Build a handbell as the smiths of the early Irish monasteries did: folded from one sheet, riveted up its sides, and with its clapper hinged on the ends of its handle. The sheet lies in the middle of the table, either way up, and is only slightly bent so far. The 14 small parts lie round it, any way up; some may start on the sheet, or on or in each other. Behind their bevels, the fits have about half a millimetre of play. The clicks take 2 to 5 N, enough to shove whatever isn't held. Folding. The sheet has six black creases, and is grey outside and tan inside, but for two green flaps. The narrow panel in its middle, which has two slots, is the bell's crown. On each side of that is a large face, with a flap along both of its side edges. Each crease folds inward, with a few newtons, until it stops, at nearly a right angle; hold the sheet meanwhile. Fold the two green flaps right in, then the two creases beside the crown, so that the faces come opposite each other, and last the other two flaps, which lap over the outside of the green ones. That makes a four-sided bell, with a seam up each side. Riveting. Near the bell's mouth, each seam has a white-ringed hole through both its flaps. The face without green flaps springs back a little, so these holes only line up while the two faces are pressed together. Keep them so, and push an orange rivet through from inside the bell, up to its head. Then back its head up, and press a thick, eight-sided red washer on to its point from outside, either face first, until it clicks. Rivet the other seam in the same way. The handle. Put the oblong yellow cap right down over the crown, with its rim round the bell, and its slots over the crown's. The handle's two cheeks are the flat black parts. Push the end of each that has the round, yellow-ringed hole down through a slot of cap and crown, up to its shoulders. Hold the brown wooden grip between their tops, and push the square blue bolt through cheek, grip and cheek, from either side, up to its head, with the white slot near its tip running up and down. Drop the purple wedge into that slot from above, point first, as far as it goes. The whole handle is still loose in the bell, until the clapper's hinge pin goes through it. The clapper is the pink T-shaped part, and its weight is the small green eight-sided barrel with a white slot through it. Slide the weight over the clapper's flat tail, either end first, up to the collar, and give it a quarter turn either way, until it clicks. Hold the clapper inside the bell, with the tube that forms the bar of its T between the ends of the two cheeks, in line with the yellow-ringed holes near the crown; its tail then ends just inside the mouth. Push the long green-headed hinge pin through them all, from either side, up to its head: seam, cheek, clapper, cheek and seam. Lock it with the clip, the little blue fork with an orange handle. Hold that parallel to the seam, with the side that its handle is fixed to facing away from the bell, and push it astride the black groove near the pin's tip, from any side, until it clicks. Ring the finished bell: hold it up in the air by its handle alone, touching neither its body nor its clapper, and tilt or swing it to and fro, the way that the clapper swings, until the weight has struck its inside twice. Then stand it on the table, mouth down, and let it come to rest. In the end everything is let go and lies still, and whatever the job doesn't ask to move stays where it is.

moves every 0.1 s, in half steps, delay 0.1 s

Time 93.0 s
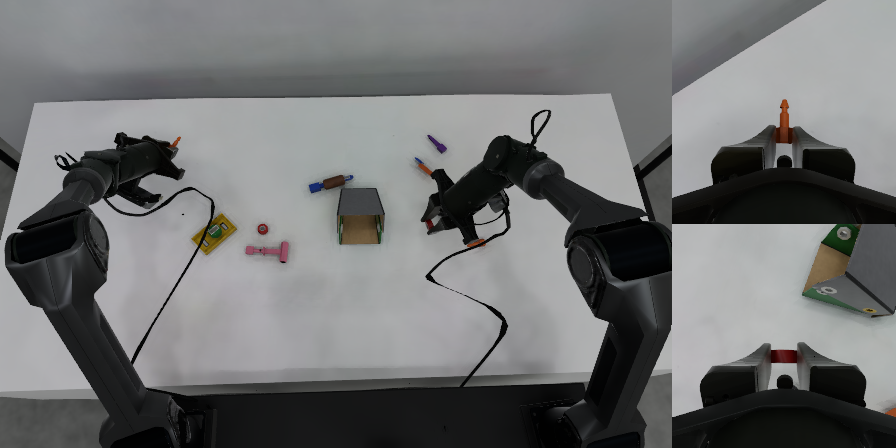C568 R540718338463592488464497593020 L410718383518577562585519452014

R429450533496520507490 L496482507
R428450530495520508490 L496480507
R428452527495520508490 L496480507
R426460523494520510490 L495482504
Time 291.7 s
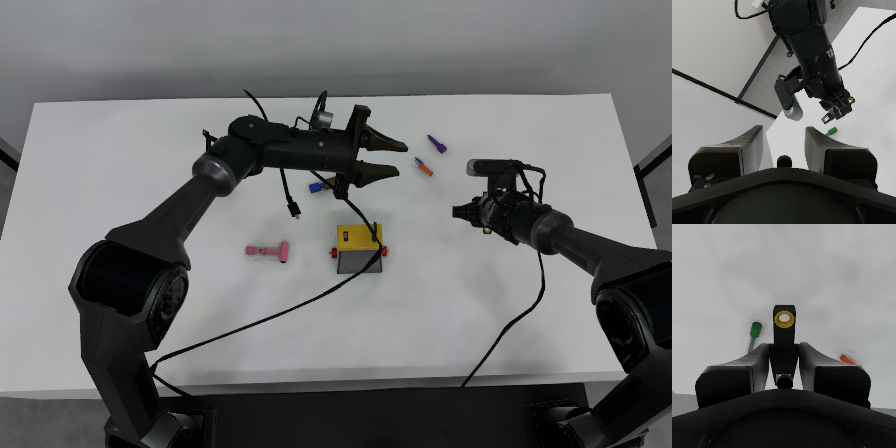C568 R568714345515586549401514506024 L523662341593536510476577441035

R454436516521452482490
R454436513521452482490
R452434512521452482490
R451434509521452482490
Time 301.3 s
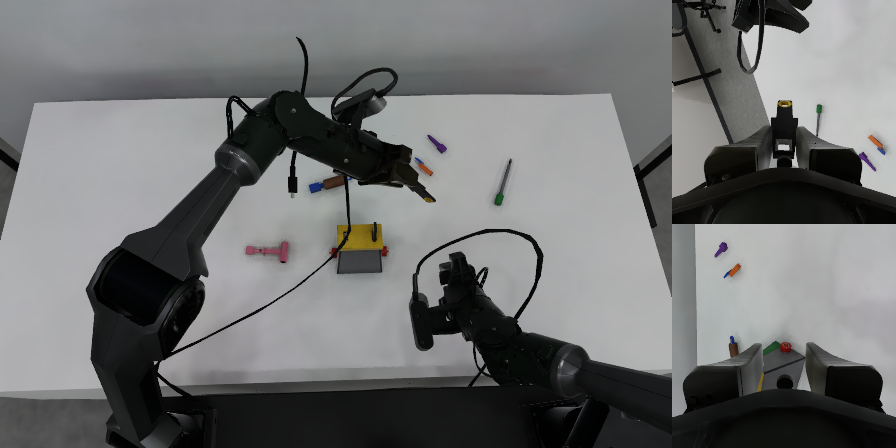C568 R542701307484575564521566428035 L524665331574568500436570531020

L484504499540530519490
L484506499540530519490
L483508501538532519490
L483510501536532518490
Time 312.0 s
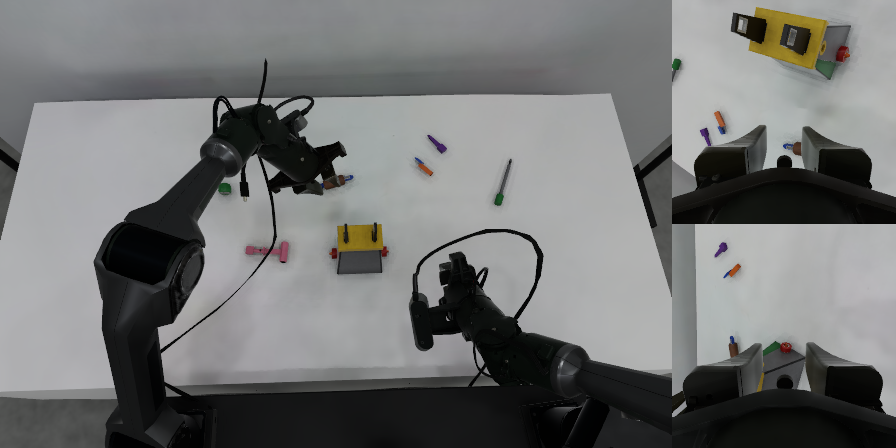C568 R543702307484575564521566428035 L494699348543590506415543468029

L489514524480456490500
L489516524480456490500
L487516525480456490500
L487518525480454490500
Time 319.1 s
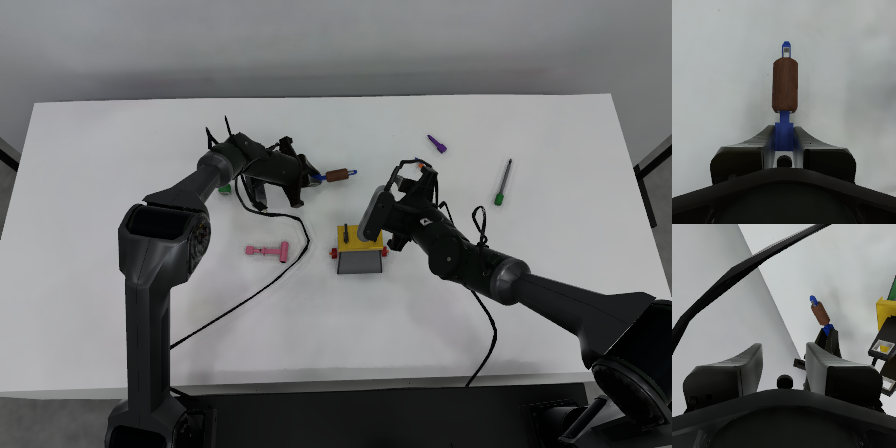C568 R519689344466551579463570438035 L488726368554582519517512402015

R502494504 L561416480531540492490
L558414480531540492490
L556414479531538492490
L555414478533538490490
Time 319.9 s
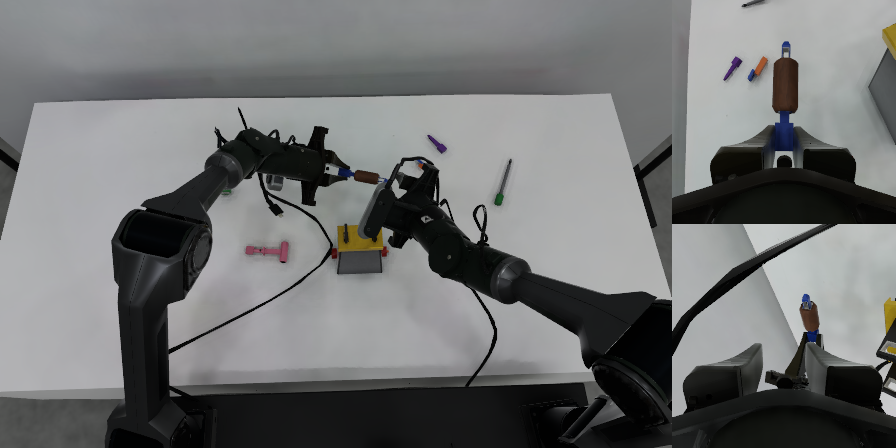C568 R520688345467551579463570439035 L503708361566572521480544412015

L539430480527526491490
L534436481523522491490
L531440482520520491490
L529442481519518493490
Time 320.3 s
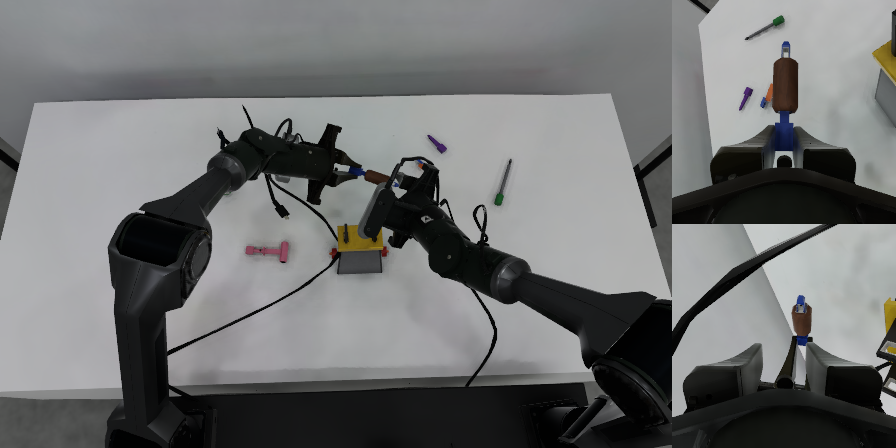C568 R520688345467551579463570439035 L508702359570568522471556422015

L528444482516518494490
L524450485513514494490
L521452485512512493490
L520450487512512493490
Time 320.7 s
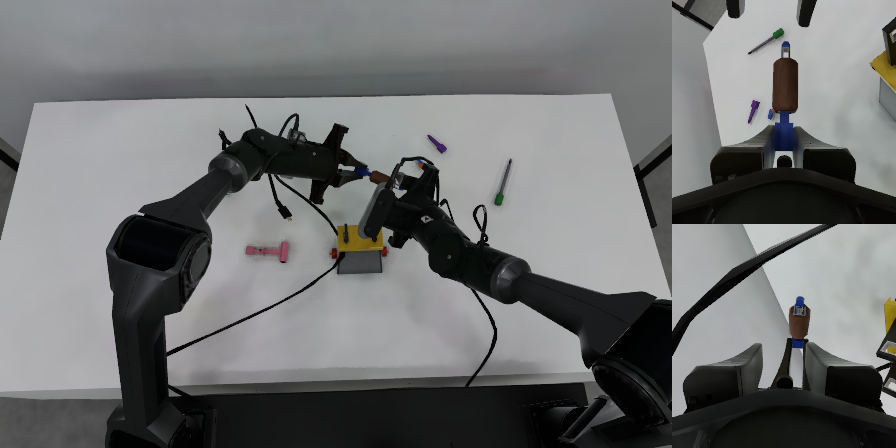C568 R520688345467551579463570439035 L510699357572566522466561429015

L520450487514512493490
L521450485514512493490
L520454487512512493490
L516458489509508494490
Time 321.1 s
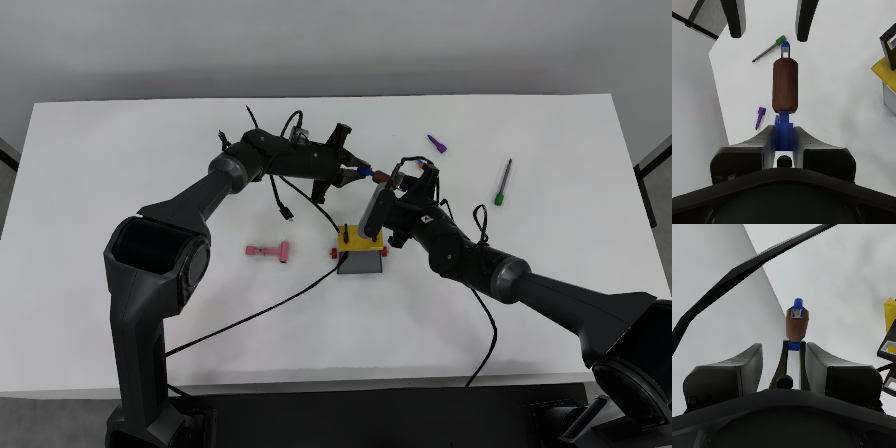C568 R520688345467551580463570440035 L511697356573564522464565433015

L515460491506506494490
L513462491503506495490
L513464491503506495490
L512464493503506495490
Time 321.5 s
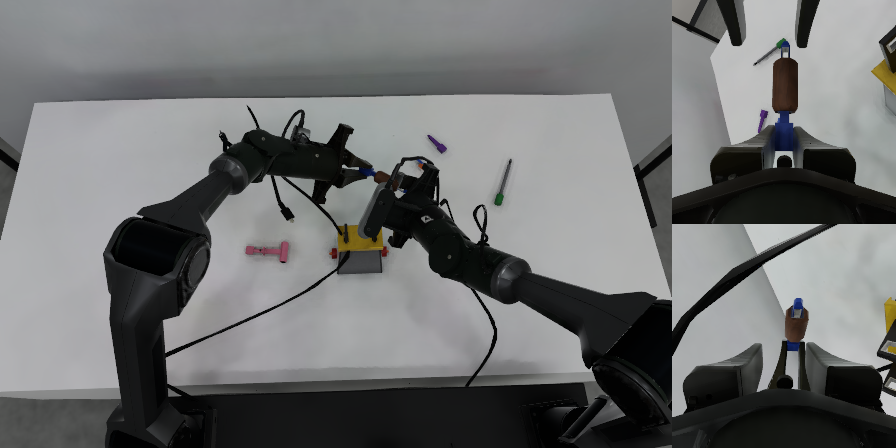C568 R520688345467551580463570440035 L512697356574564522464566434015

L512464493503506495490
L510468495503504495490
L508476498
L504486500
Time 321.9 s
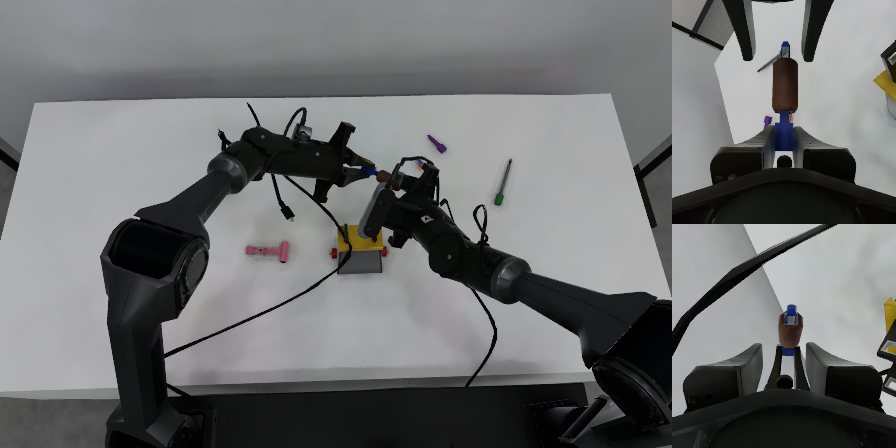C568 R520688345467551580463570440035 L513693355576562521463567435015

L501494503
hold
hold
hold
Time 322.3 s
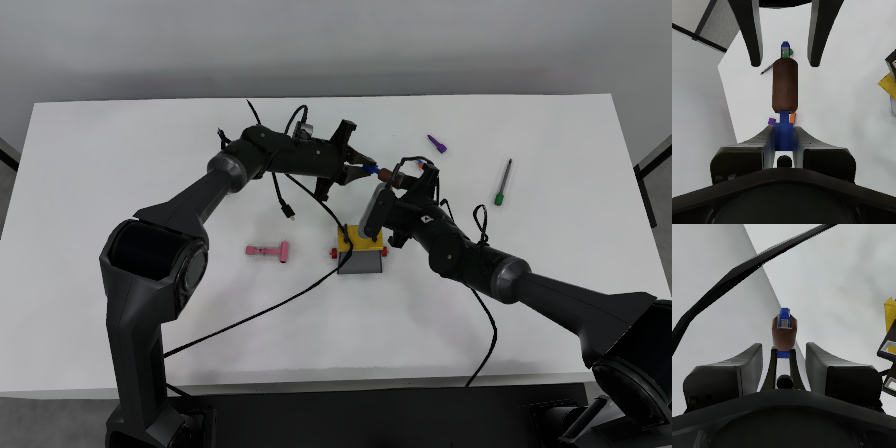C568 R520688345467551580463570440035 L513692355576562521463567436015

hold
R496508509
R494516520
R492520523
R494524520
R493522515
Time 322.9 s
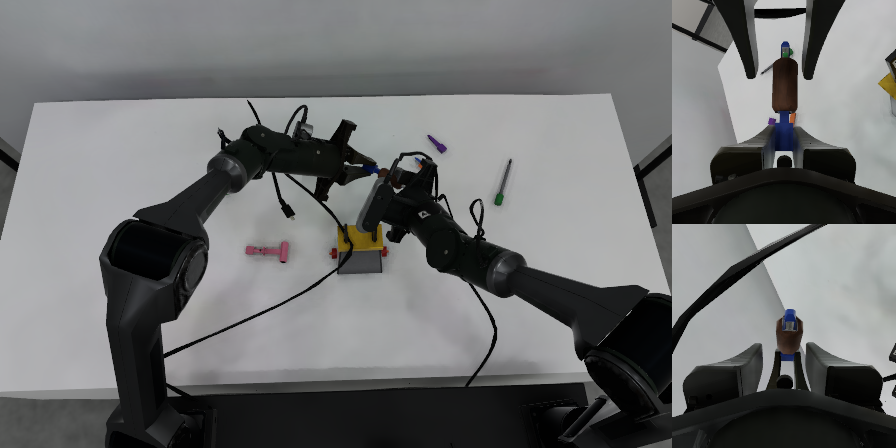C568 R519689348467550580462571440035 L513692355576562521464567436015

R494520513
R493520515
R494518513
R494516510
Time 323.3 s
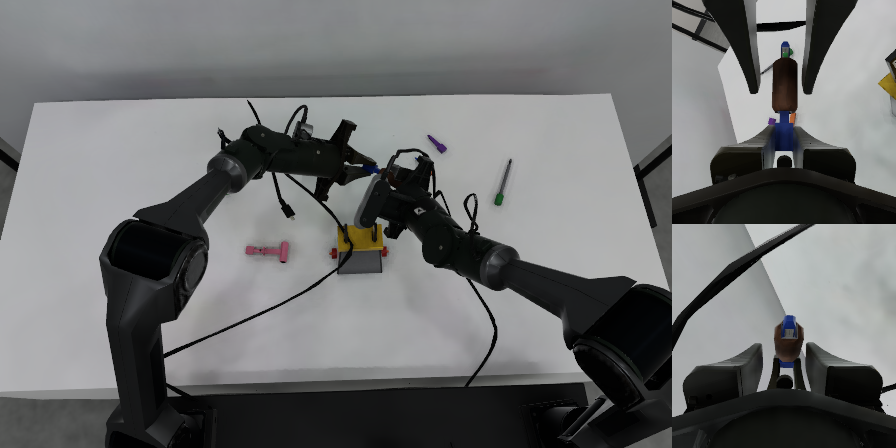C568 R518691350467550580462571440035 L513692355576562521464567436015

R495516508
R496514507
R498512503
R499512502
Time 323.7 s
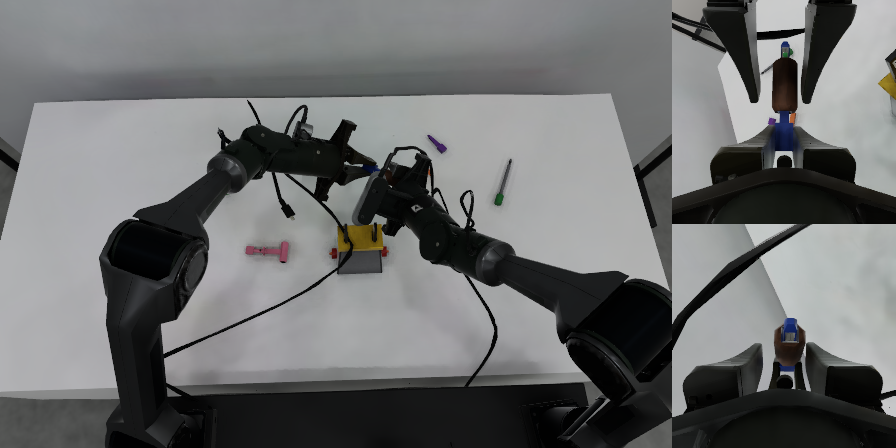C568 R518692352467550580462571440035 L513692355576562521464567436015

R498510499
R498512499
R498512499
R498510499
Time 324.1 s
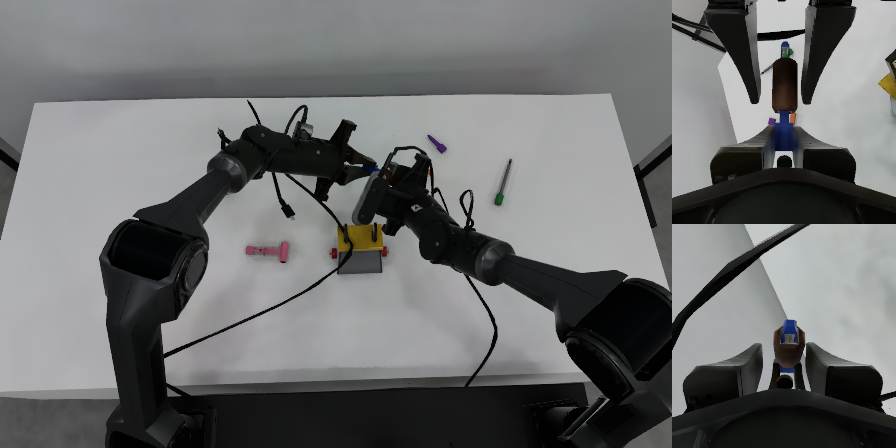C568 R518692352467550580462571440035 L513692355576562521464567436015

R498504499
hold
hold
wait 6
R500500500502500501465
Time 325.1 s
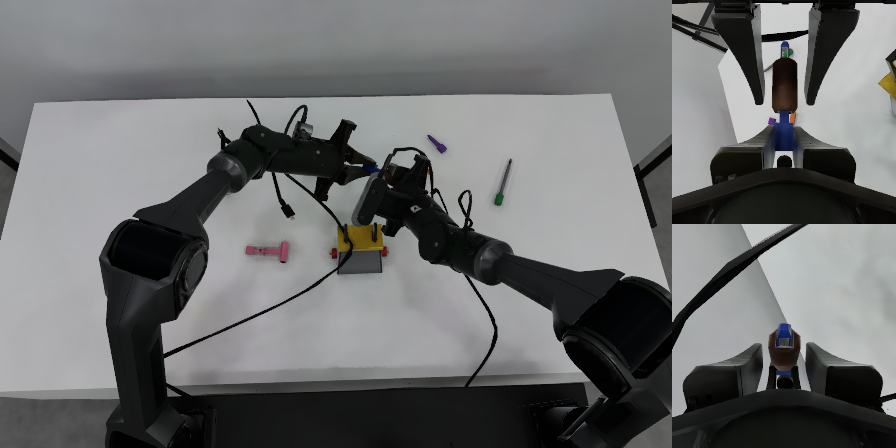C568 R518693352467551580463570440035 L513692355576562522464567436015

R500500500502500501464
R500500500501500503479
R502502501500500500480
R503502499500500500480
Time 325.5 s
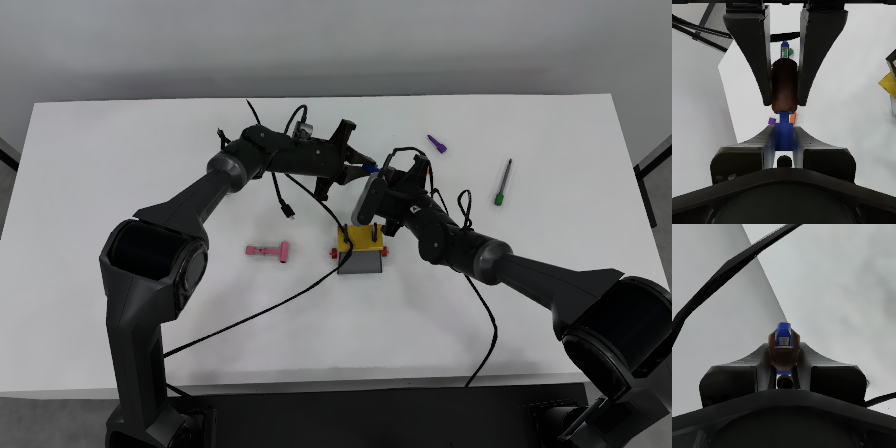C568 R517693352466550580462570440021 L513692355576561522464567436015

hold
hold
hold
hold
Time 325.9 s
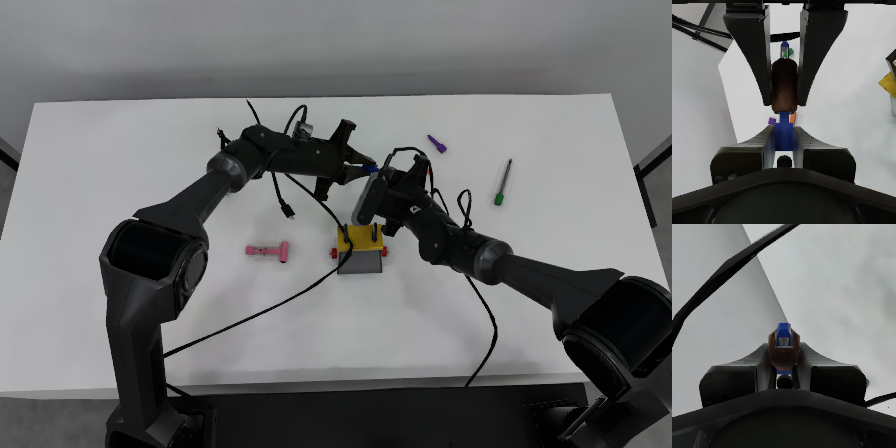C568 R517693352466550580462570440021 L513692355576561522464567436015

L488502507
L479504515
L461506527
L444506535
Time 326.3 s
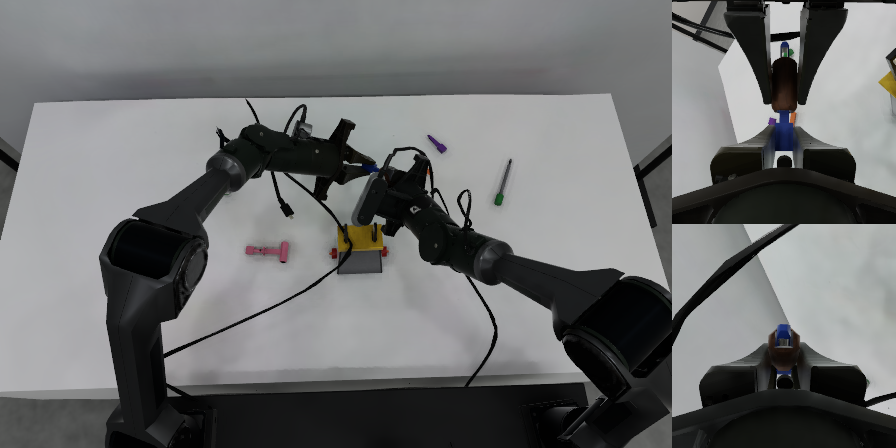C568 R517693352466550580462571440021 L513692355577561520463567436014

L430506546
L420508554504492505490
R506504502 L418508557506490506490
R506504502 L431510548504490505490
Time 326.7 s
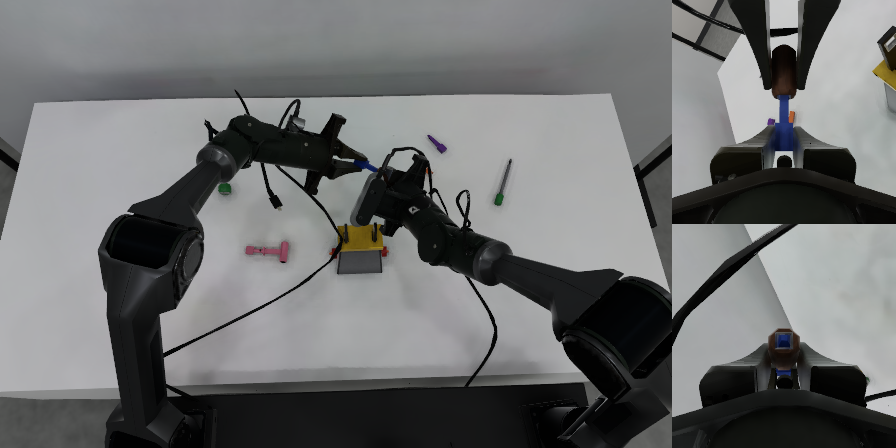C568 R517693352466549580462571440021 L507692358578560518463567436015

L456508531502494504490
R497502498 L472506518
R492498497 L482506510
R492496497 L484510506
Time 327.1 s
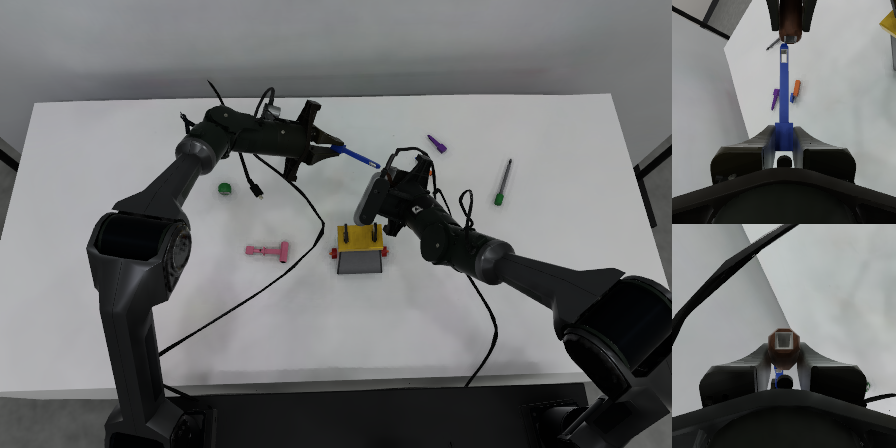C568 R519694352467550580462571440021 L498692365576560523465568436015

R492496497 L482512505
R494496498 L482514505
R496496500 L482512505
R496496500 L486512503
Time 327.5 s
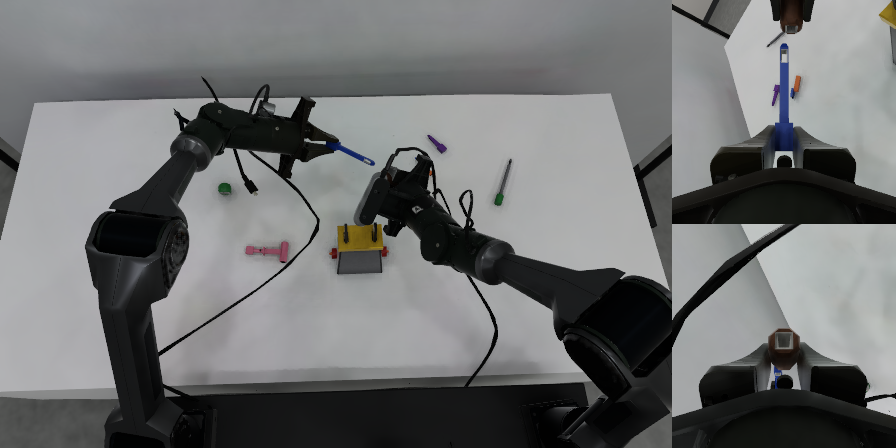C568 R519694352467551580462570440021 L496692367576560523465568436015

R496496500 L491512499
R494496501 L497510498
R497496501 L498510496
R497496501 L498510496
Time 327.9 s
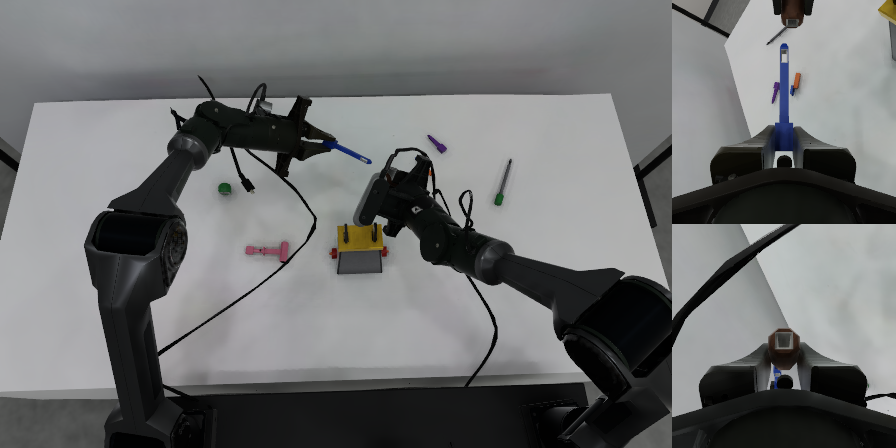C568 R518694352467550580462570440021 L495692367576560523465568436015

L498512496
L499510497
L498506499
hold
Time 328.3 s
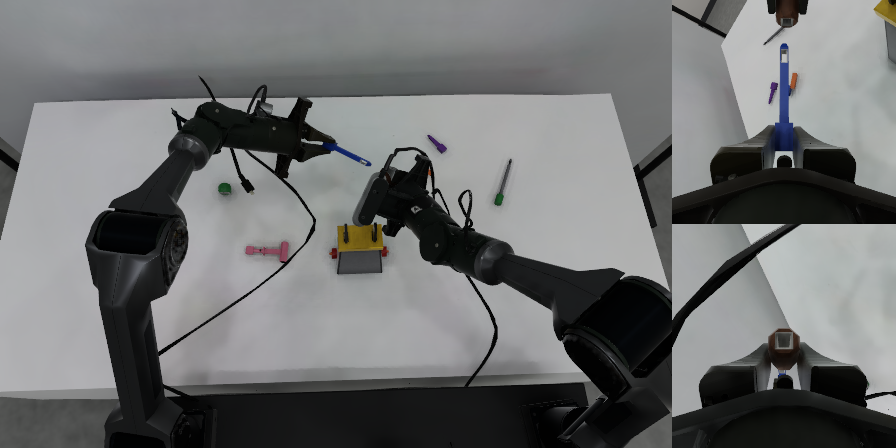C568 R518693352467550580462570440021 L495693367576561522464568435015

hold
hold
R500480500
R500460500497500501490
R479458496488490507490
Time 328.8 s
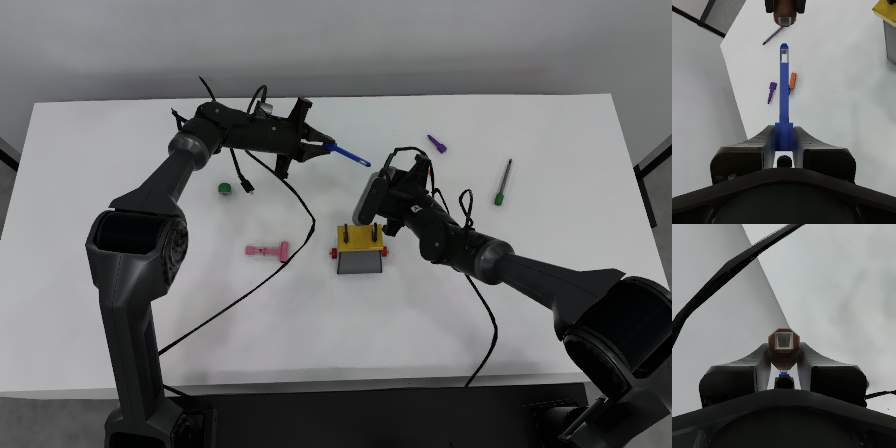C568 R518692352467551579463570439021 L495693367576561522464567435015

R459464490480480516490
R447482483474472519490
R451496480471470519490
R456502476469470518490
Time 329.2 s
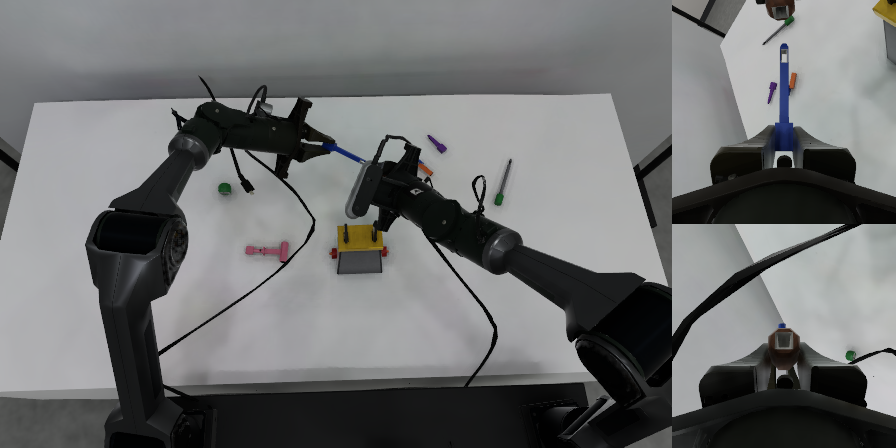C568 R510686350454555569465560429021 L495693367576561522464567435015

R460506474468470517490
R466512468465470513490 L495490490493496503490
R473514464464472512490 L487480480485492505490
R484516459461472508490 L478488464474486507490
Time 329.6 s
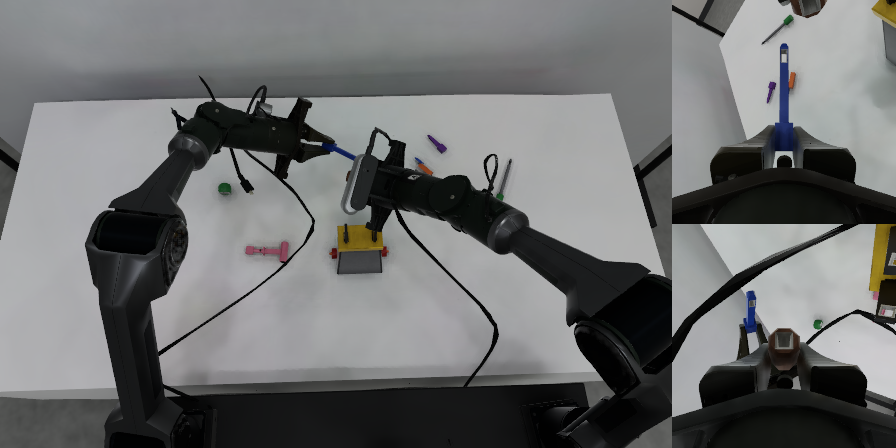C568 R503685346438560551473544415021 L494693367575562522464566434015

R490516456460470507490 L470502450466482509490
R500516452459472505490 L465518440462478511490
R506516449460472503490 L463526436459476512490
R515522448460474500490 L461528435461474513490
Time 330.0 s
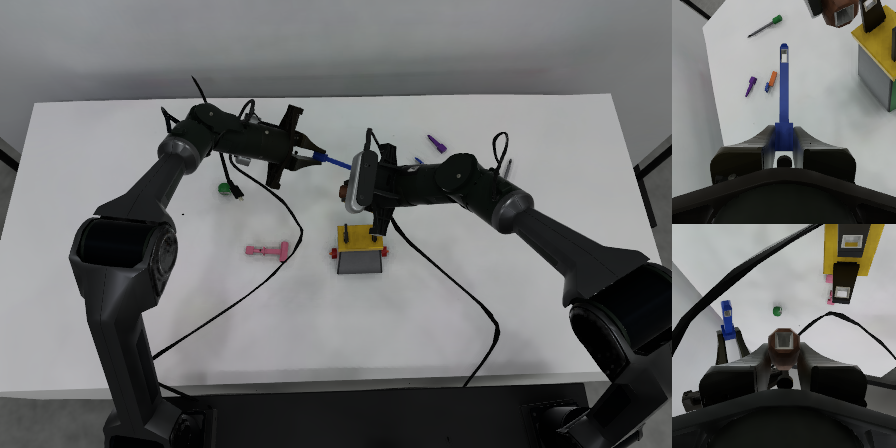C568 R500686338428564527486525404021 L490693359570570517469551420015

R522528447458474499490 L460526436463472514490
R520550461468480498490 L458526435464470515490
R519570474478488498490 L457526434466470516490
R513556487487494499490 L458528432466468516490
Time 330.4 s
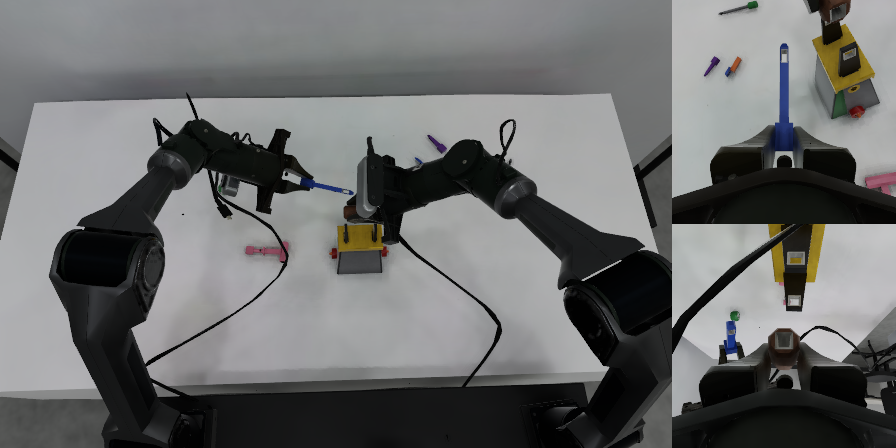C568 R502692331426567504500505400021 L484697347561578508479527406015

R510536492491498499490 L460526436469470516490
R508518495 L470518454478478512490
R506510494 L477516459484482511490
R506510494 L479514463485482509490
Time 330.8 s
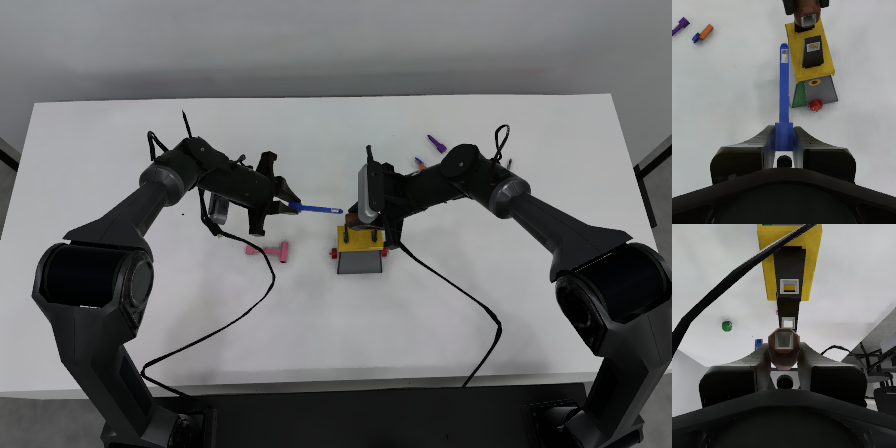C568 R502695330426567502501504400021 L479700339555583504489512401015

R508510495 L482514462485482509490
R505510496 L484512469487486509490
R505508496 L487510475491490506490
R502504497 L496508481494492506490
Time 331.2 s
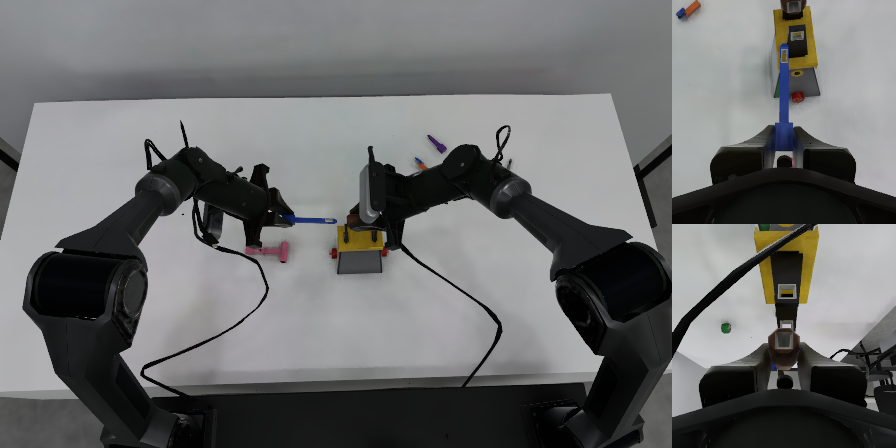C568 R503696330426567501501502400021 L477702334552586501497503400015

L502508482497492505490
L506508483497492505490
L510508480495492504490
L512506481494494506490
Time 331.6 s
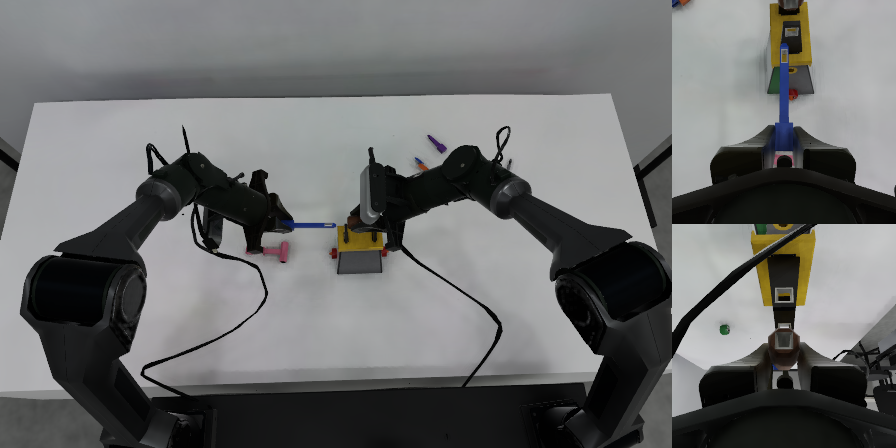C568 R503696330426568500501501400021 L477702331550587500501500400015

L508506484497494505490
L505504489
L502504494
L500504496
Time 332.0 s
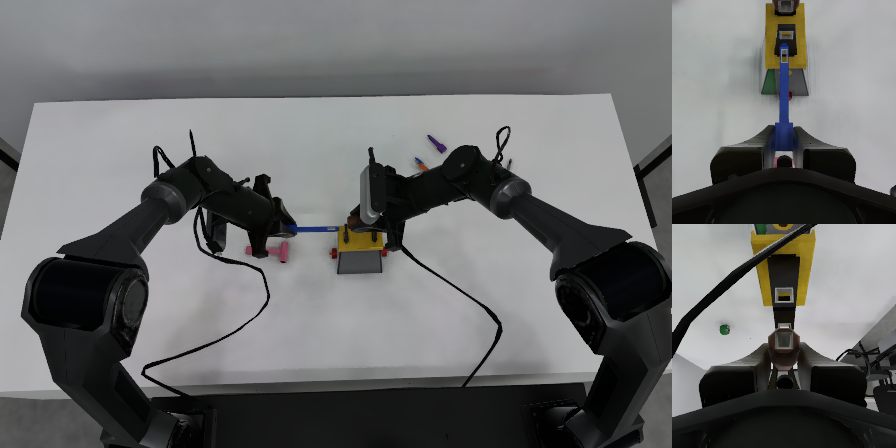C568 R503696330426568500501501400021 L478703330549587500504498400015

L502502494
L502504494
L500502496
hold
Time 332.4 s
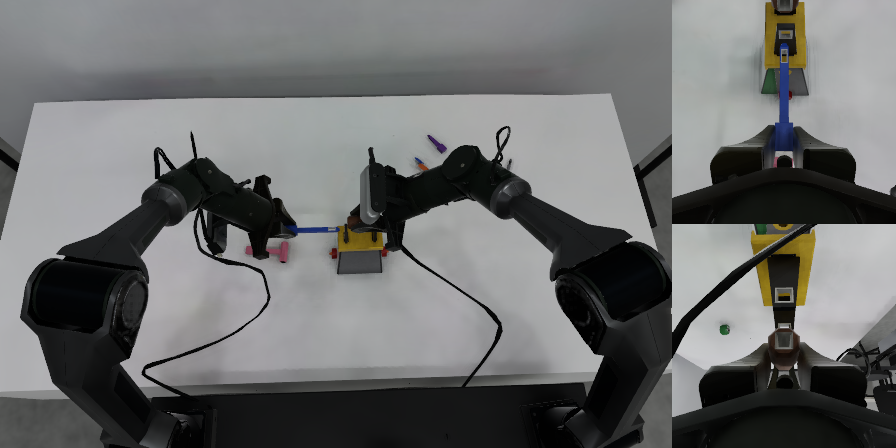C568 R503696330426568500501501400021 L478703329548588500504498400015

hold
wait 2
R500510500500500500509
R498520499
R500518500
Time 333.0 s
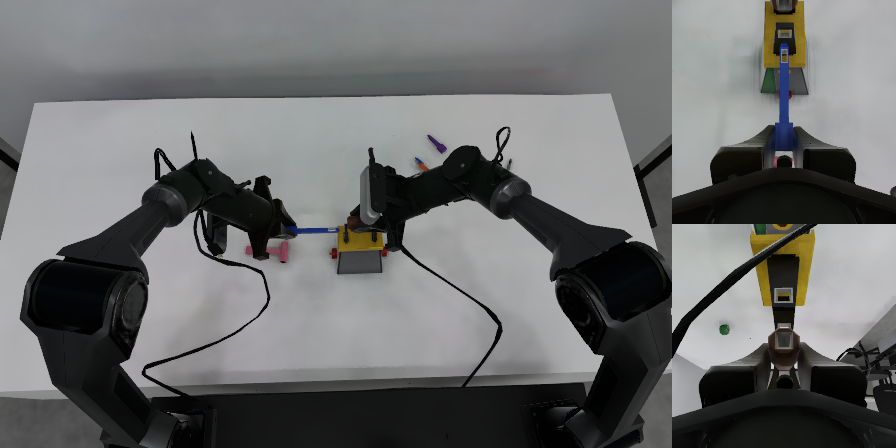C568 R503697329426567500501501400021 L478703329548588500504498400015

R499522502
R500522504504500498500
R498522506
R498522506
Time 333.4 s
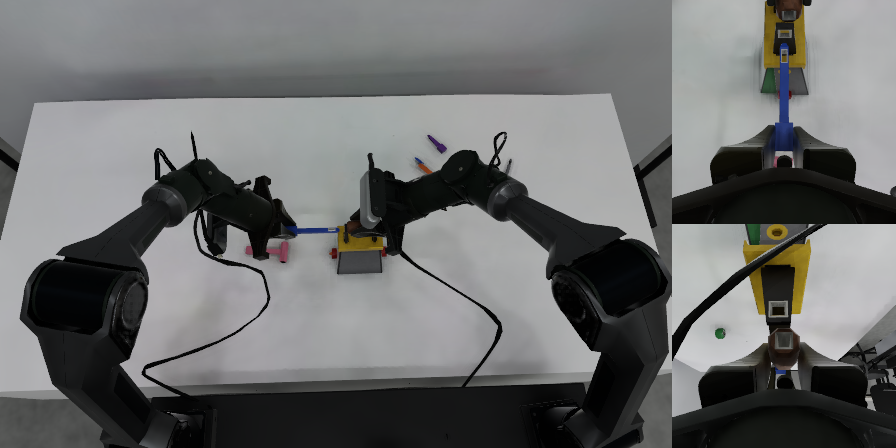C568 R503700329426567499502500400022 L478703329548588500504498400015

R498522506
R498522506
R498520503
R498514503
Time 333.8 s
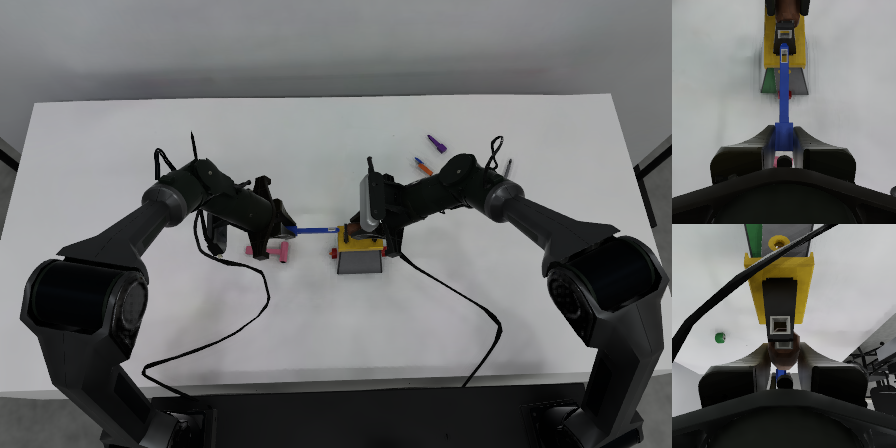C568 R503703329426568499502501400022 L478703329548588500504498400015

R498508503
R498504503
R498504503
R498504503
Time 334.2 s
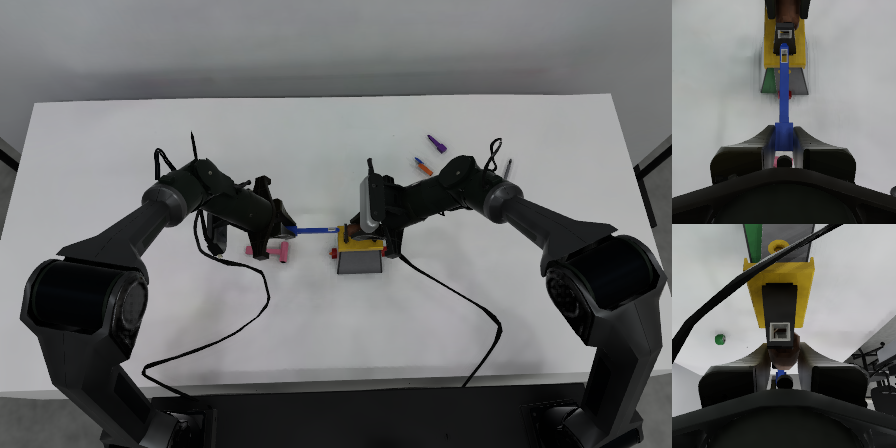C568 R503703329426568499502501400022 L478703329548588500504498400015

R500504504
hold
hold
hold
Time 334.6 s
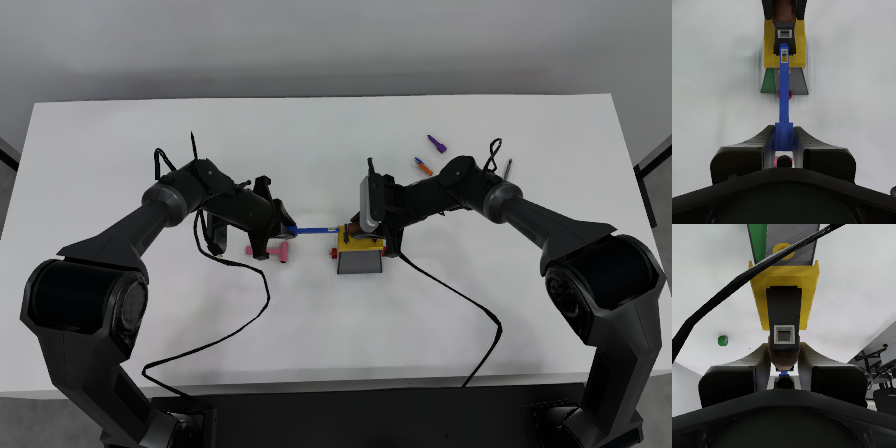C568 R504704330427568500501502400022 L478703329548588500504498400015

hold
hold
L501500498
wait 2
L503500499
L507500500
L509500501
L509500501
L509500501
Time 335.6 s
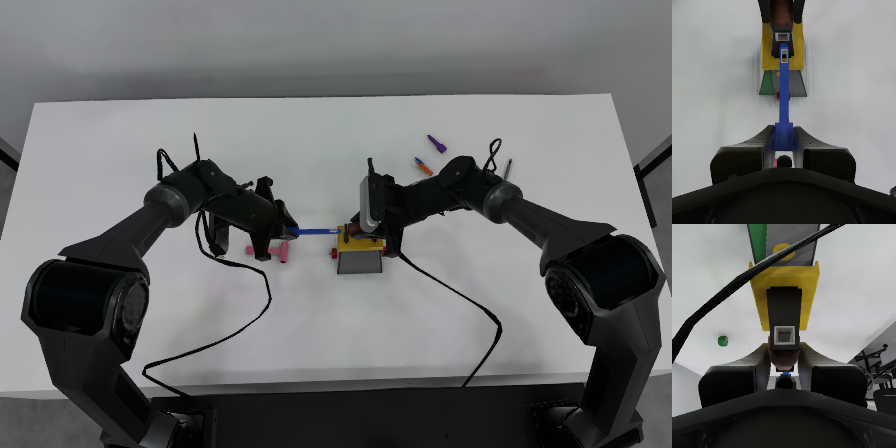C568 R503704330427568500501502400022 L479703329548588500504498400015

L509500504
L511500505
L514500504
L518500505
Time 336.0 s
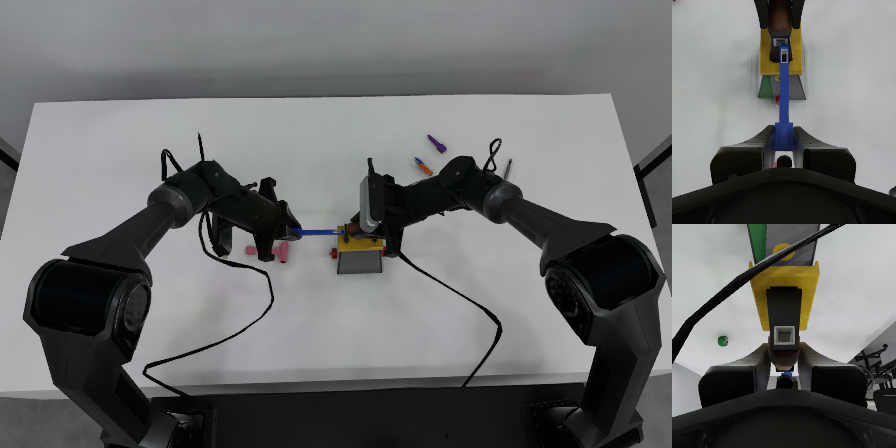C568 R503704330427568500501502400022 L480703328548588500504498400015

L522500507
L525500506
L530500505
R498498496 L534502503
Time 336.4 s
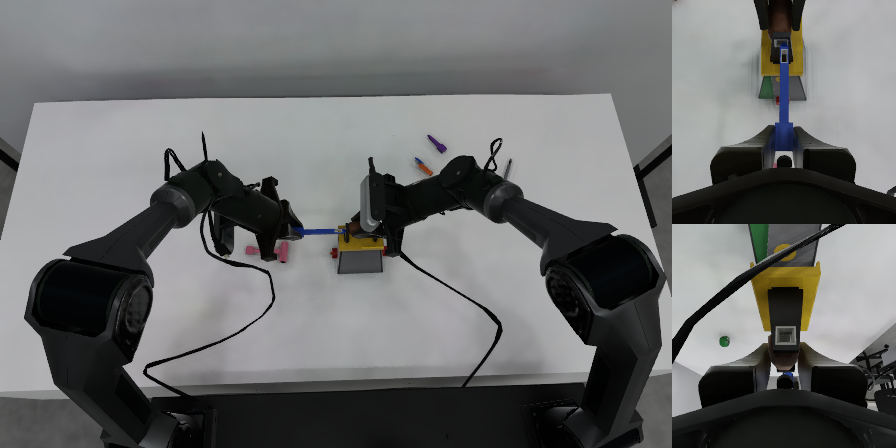C568 R504704330427568501501502400022 L481703329547588500505498400015

R496498495 L537502502
R496498495 L533504500
R498498496 L522506500
R497498498 L522506500
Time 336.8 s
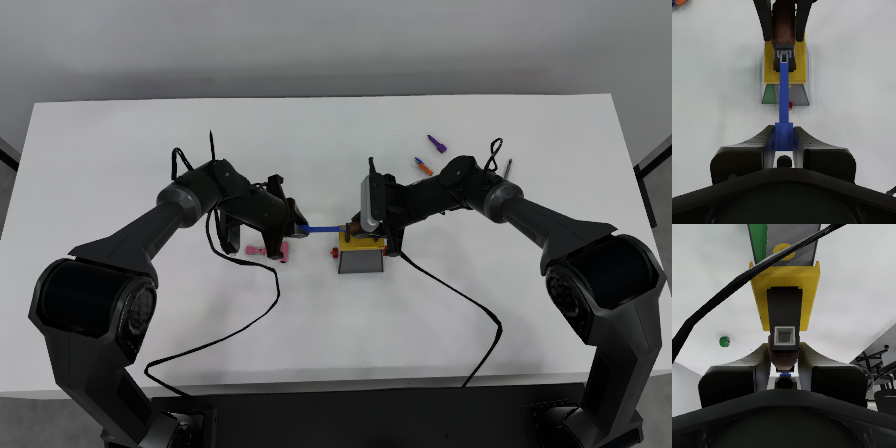C568 R504704330427568501501502400022 L483702330547588502505499400015

R497498498 L520506499
R497498498 L520506499
R497498498 L522506500
R497498498 L520506499
R497498498 L518506497
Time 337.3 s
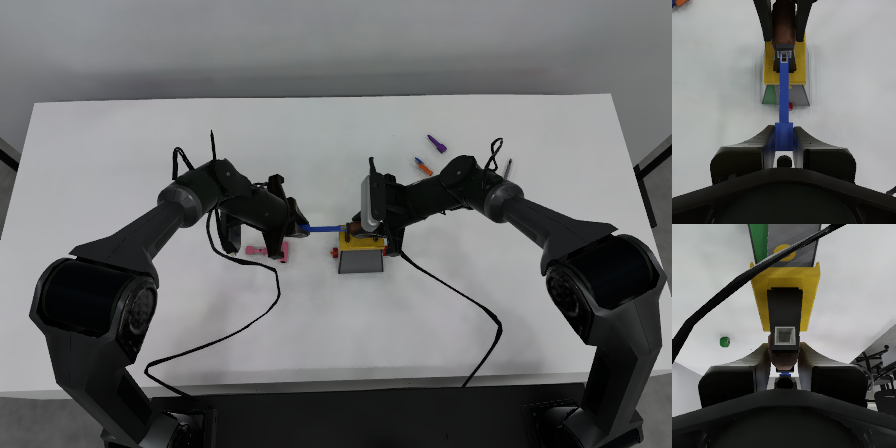C568 R504704330427568501501502400022 L484702330547588502505500400015

R495498497 L518506497
R495498497 L518506497
R495498497 L517506496
R497498498 L517506496
R503500502 L503504499
R503500502 L497502501
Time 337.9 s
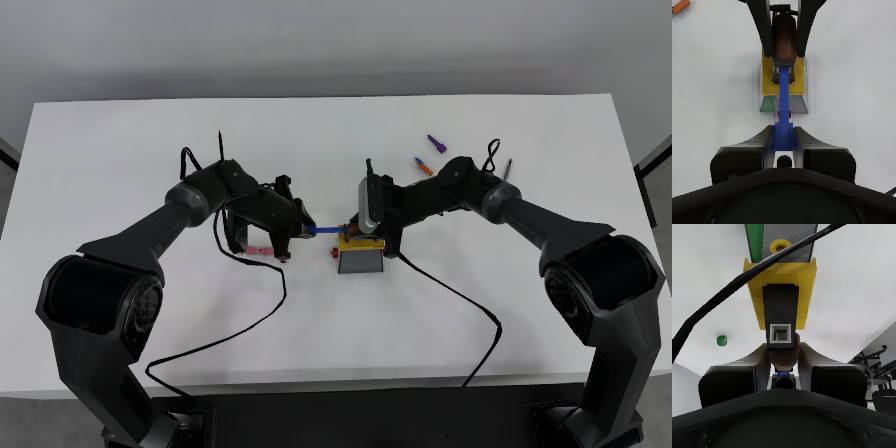C568 R503704329427568500502502400022 L487703329548588501504499400015

R503500502 L494502501
R503500502 L494502501
R503500502 L494502501
R503500502 L494502501
L496502500
L496502500
L496502500
L496502500
L507500500
L519500500
L528500501
L538500500
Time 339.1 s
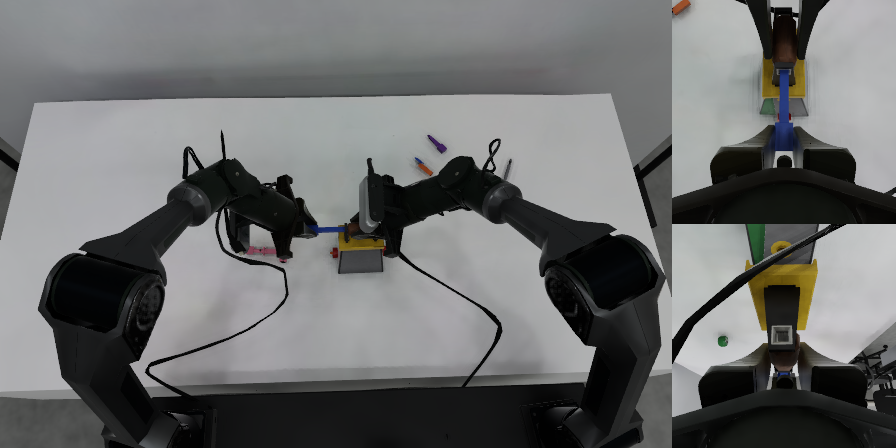C568 R504704330427568501501502400022 L488703330548588500505498400015

L540500500
R497500498 L546500499
R495498497 L552500497
L546498499
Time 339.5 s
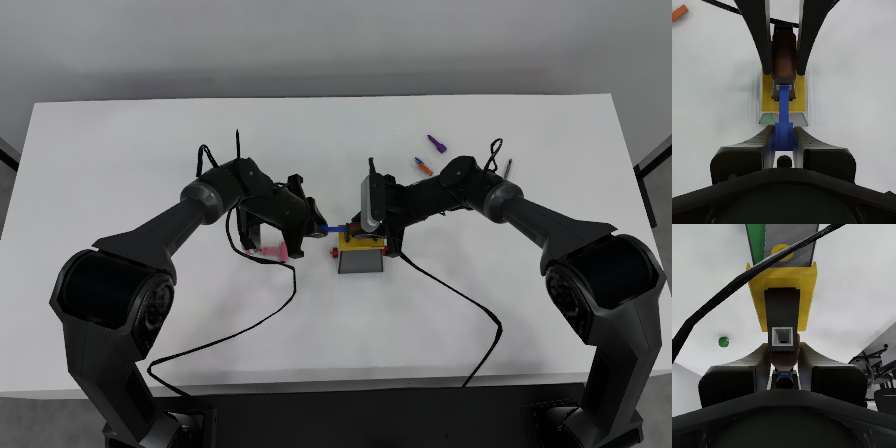C568 R504704330427568500501502400022 L493703330548588500504498400015

L531498501
L526498500
L526496500
L532496499501500498490
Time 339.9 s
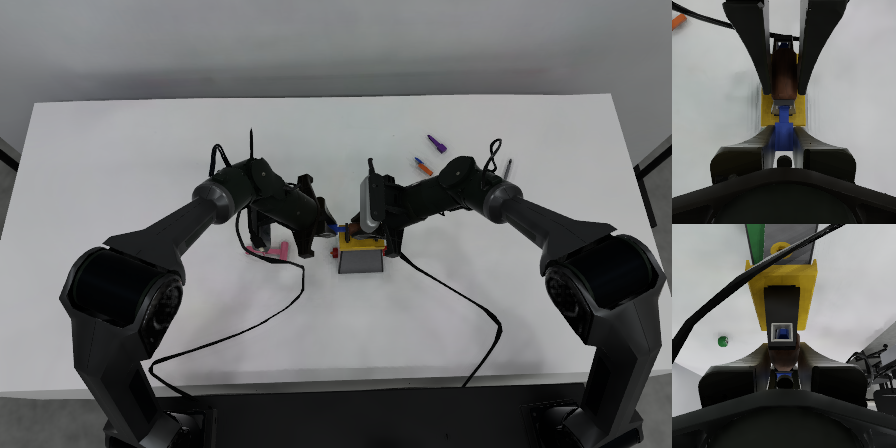C568 R504704330427568500501502400022 L496703330547588500504498400015

L530496498
L531494496500500496490
L531490496502500494490
L525488497502500494490
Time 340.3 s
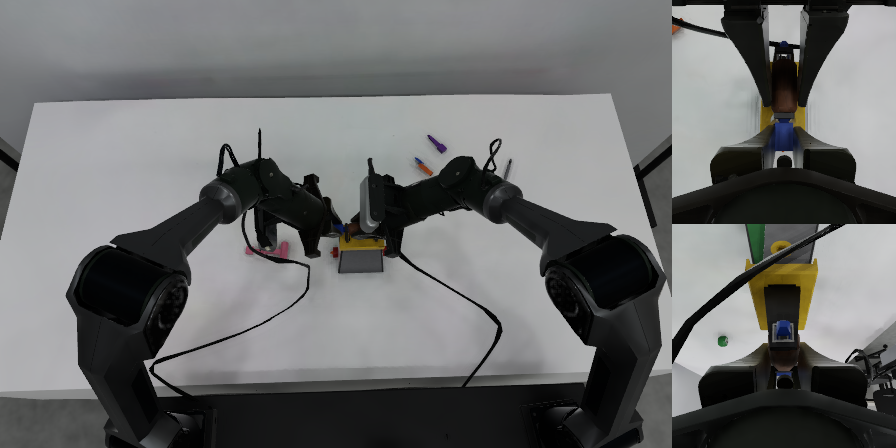C568 R504704329427568500501502400022 L499703330547588500504498400015

L523490498
L521490497
L520490499
L520488499
